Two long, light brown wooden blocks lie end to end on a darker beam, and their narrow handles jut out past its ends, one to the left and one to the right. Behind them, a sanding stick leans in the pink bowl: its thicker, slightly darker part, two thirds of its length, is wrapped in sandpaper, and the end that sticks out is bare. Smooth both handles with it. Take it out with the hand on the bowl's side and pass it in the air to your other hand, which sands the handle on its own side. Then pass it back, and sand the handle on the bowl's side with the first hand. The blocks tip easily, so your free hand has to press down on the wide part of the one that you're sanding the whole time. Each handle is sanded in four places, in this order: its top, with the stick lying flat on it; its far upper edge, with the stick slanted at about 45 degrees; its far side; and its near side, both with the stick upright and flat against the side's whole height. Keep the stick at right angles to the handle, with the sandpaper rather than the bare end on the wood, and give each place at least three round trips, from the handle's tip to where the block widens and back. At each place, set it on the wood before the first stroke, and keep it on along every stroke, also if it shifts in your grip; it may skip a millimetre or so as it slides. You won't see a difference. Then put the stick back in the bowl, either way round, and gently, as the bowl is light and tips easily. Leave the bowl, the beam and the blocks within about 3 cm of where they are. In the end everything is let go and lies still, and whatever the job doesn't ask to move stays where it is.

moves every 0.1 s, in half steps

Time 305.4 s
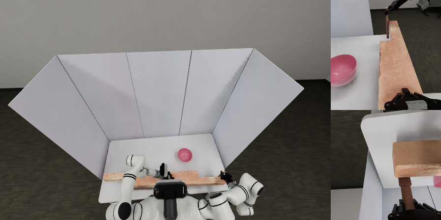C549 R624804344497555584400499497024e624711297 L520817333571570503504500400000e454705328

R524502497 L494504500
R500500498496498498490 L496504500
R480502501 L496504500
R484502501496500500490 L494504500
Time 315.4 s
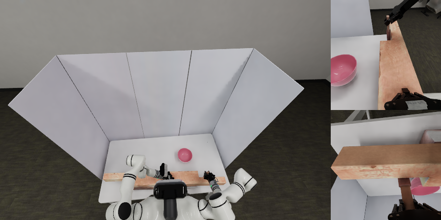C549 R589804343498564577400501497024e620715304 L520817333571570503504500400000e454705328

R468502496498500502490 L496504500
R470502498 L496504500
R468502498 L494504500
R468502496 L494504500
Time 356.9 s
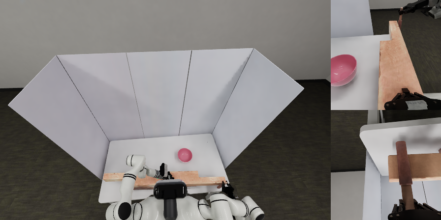C549 R622803324496533594400499496024e622729270 L520817333571570503504500400000e455705328

R516506493 L496504500
R516506495 L494504500
R514506495 L494504500
R512506493 L496504500
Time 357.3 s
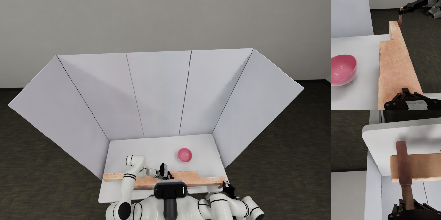C549 R624803324496533594400499496024e622729270 L520817333571570503504500400000e455705328

R512506493 L496504500
R514506493 L494504500
R512506493 L494504500
R512506493500502498490 L496504500
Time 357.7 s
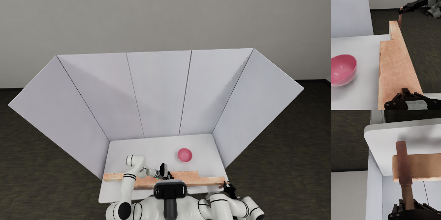C549 R625803324496533594400500496024e622729269 L520817333571570503504500400000e455705328

R512506495 L496504500
R510506493 L494504500
R512504493 L494504500
R512506493 L496504500
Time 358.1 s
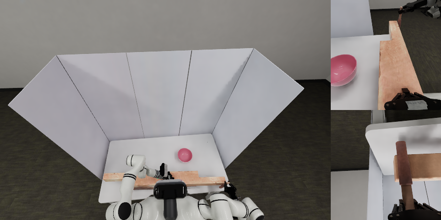C549 R626803324496532595400500496024e622730269 L520817333571570503504500400000e455705328

R510506495 L496504500
R508506494 L494504500
R506506494 L494504500
R506504494 L496504500
R506504494 L496504500
R506506494 L494504500
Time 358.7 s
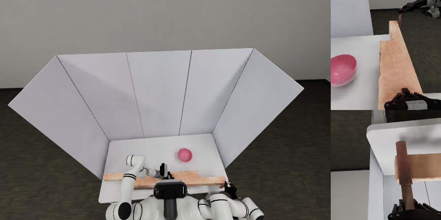C549 R627804324497533594400500497024e622730269 L520817333571570503504500400000e455705328

R504504494 L494504500
R502502496 L496504500
L496504500
L494504500
L494504500
L496504500
L496504500
L494504500
R501496488 L494504500
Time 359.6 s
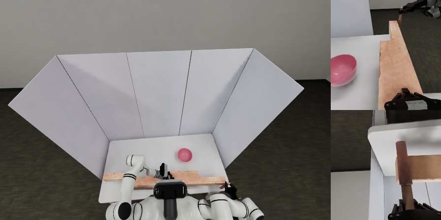C549 R628804323498533594400500497024e622730268 L520817333571570503504500400000e455705328

R501492478 L496504500
R499492478 L496504500
R497486488 L494504500
R492480492 L494504500
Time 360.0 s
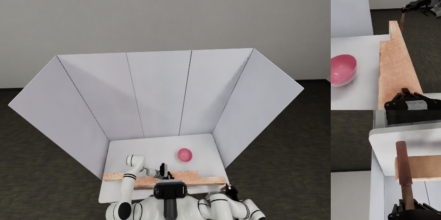C549 R627802319498534594400500498024e623729267 L520817333571570503504500400000e455705328

R492478494 L496492500
R492480496 L498480500
R494486500 L502480504
R492484500 L503474510
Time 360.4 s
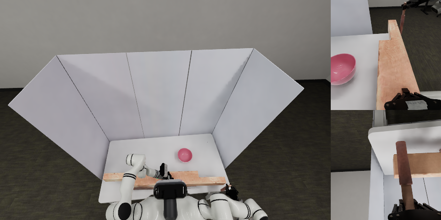C549 R626799318498534594400500498024e624726267 L518816332569572502503499400000e455703328

R490480497 L500470506
R490476497498488494490 L498466508502498496514
R490476497497478488490 L497464510502498494506
R492474502499472484490 L495466510500500496508
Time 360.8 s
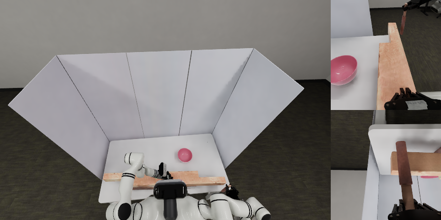C549 R624795316490536593401506487024e626721269 L516810331570572502504499400007e453698329

R490476501497470482490 L494466508
R490476501497468480490 L496466508502500496512
R492474502497468480490 L494468508502498496509
R492474502497468480490 L492468508502498496513
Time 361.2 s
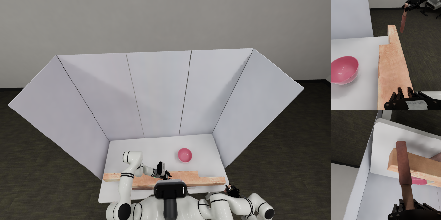C549 R622791315475542587408519465024e628715273 L514806331570572502504499400019e451693329

R490474503497468480490 L492468508502500496510
R490474503495468482490 L492468508502500498514
R490476503495470482490 L492468508502500498510
R492476504497470480490 L492468508502500496513
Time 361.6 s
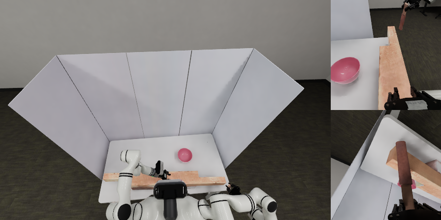C549 R620787315464549580420528447024e630708278 L511802331570572502503499400034e450689329

R490476503497468482490 L490470507502498496509
R492474506495468482490 L492470506500498496513
R492474506497468480490 L492468506502500496510
R492474506497468480490 L498476508502500496506
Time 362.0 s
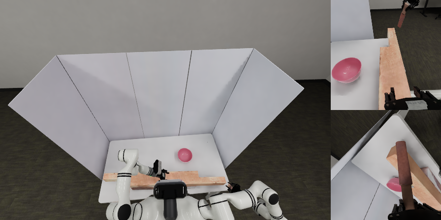C549 R617782314454558567441536428024e629697285 L508797331570571502504499400050e447685328

R490476505495468482490 L504486508
R489476509497468480490 L506490506
R491476510497470482490 L506492504
R496482508499482490490 L506492504
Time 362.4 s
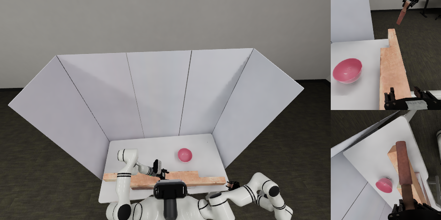C549 R616778314449566555461539417024e627687291 L508797331570571502504499400051e447684328

R496484508501482490490 L504494504
R492486502497478486490 L504496502
R492484508499480488490
R493484510501482490490
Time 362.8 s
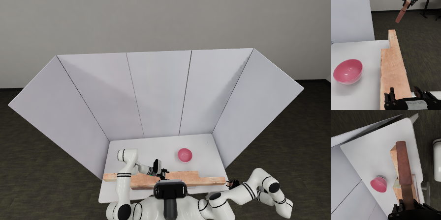C549 R615775314448572546477541412024e624679294 L508796332571570503504500400051e447684328

R494486504499482488490
R494486506499482490490
R494486508498484492490
R496490506498486492490
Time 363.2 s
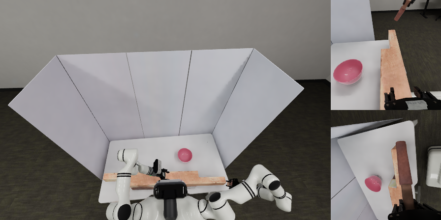C549 R614773314449577539490540409024e621673296 L508796332571570503504500400051e447684328

R496490506500488492490
R496490506500488494490
R496490506500490494490
R498492506498490494490
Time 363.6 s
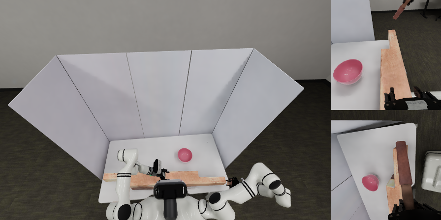C549 R613772314450579534499539408024e619669296 L508796332571570503504500400051e447684328

R496494504498490494490
R496494506500492496490
R498494504500494498490
R498496502500494496490
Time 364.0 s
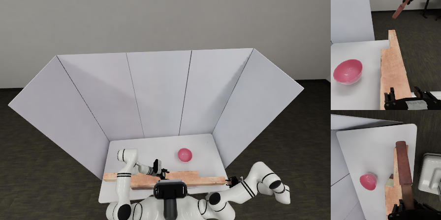C549 R613771315450581531504538408024e618666295 L508796332571570503504500400051e447684328

R498496502500492494490
R496494504500492496490
R498494504500494496490
R498494504500494496490
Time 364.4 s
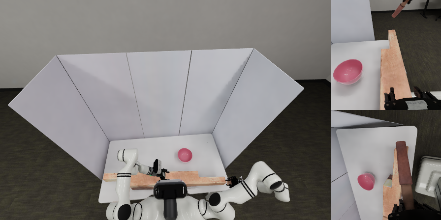C549 R612770315452583529510538408024e616663294 L508796332571570503504500400051e447684328

R498494504500492496490
R498494504498492496490
R496494504498492496490
R496494506500492498490
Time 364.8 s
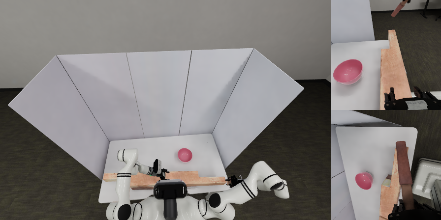C549 R612769315453584525515536408024e615661293 L508796332571570503504500400051e447684328

R498496504
hold
hold
hold
R498504504e500500502
